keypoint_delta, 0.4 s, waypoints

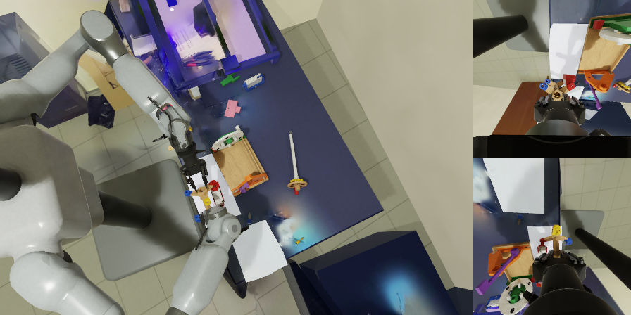R -104 1227 106, -21 94 26, -91 -9 -40, 21. L -127 1141 177, 21 75 -62, 91 9 41, 36. Camera 1344, 0 97 25, 100 0 0

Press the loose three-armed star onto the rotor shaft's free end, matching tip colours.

R500500500482498492520502509 L501504496468498486532504516
